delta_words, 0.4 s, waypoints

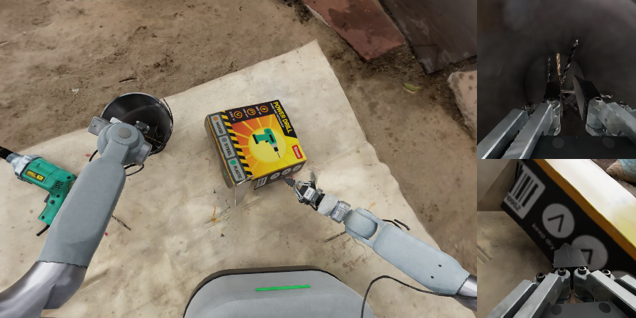R 266 775 74, -73 41 55, 45 -32 83, 0. L -257 757 226, -17 91 37, 45 -26 85, 16. Camera 852, 12 98 18, 99 -12 0

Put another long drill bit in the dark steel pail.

R left 3 down 5 away 15 ccw 1 tipright 1 open 13 L right 2 up 58 tipaway 0 open 14
